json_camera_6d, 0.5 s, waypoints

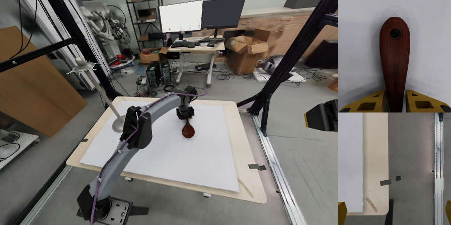R 408 27 265, 17 24 95, 98 7 -19, 93. L 117 35 705, 29 47 84, 96 -15 -24, 15. Camera 586, -10 -67 -73
{"right": {"position": [0.408, 0.027, 0.265], "rotation": [0.114, -0.968, 0.226, 0.979, 0.070, -0.193], "gripper": 0.093}, "left": {"position": [0.117, 0.035, 0.705], "rotation": [-0.016, -0.870, 0.492, 0.958, -0.155, -0.242], "gripper": 0.015}}

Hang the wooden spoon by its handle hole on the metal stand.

{"right": {"position": [0.408, 0.027, 0.265], "rotation": [0.114, -0.968, 0.225, 0.979, 0.070, -0.193], "gripper": 0.093}, "left": {"position": [0.100, 0.015, 0.662], "rotation": [-0.016, -0.866, 0.499, 0.958, -0.156, -0.241], "gripper": 0.000}}
